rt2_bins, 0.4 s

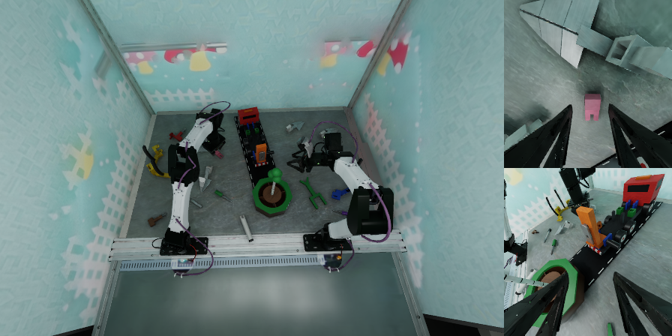R 323 -169 155, 31 81 -50, 82 -49 -29, 60. L 461 192 30, 2 5 -100, 76 -65 -1, 48. Camera -148 6 953, 48 0 -88, -2 -100 -1

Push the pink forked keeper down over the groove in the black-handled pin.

0 128 128 128 128 128 128 90 128 128 123 128 128 128 125
